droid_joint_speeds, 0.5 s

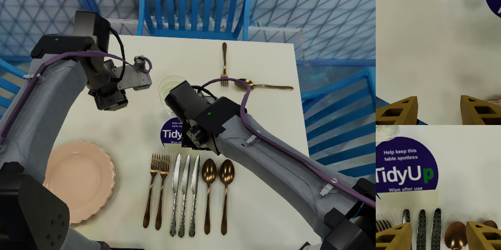R joints 40 103 77 -52 9 42, 304 -7 104, 26 0 -97, -5 -100 -2, 45. L joints -2 105 91 -62 0 67, 399 213 160, 26 -2 -97, -90 -36 -23, 34. Camera 93 25 698, 38 1 -92, 2 -100 0

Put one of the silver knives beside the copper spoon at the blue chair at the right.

[0.48, 0.17, 0.26, -0.18, -0.08, 0.36, 0.46, 0.00, 0.00, 0.00, 0.00, 0.00, 0.00, 0.63]
